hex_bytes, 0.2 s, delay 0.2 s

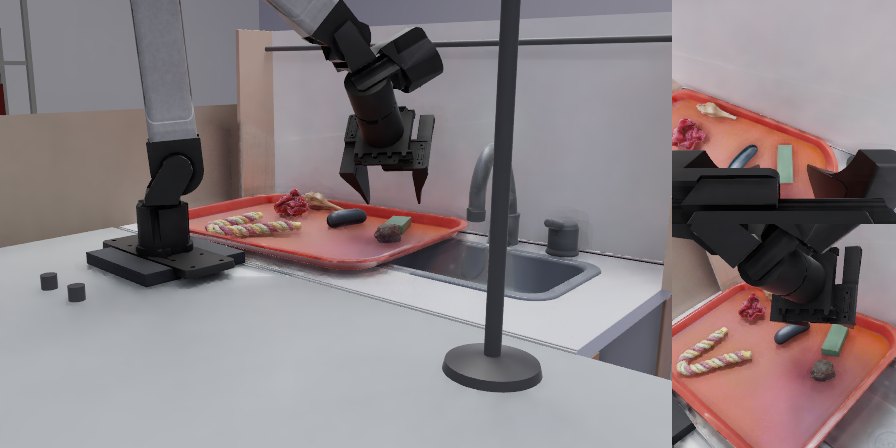R 81 176 973, 26 70 66, 95 -7 -31, 72. Camera 234, 0 22 98, 100 0 0

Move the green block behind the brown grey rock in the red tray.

8068097F07F68077E2000
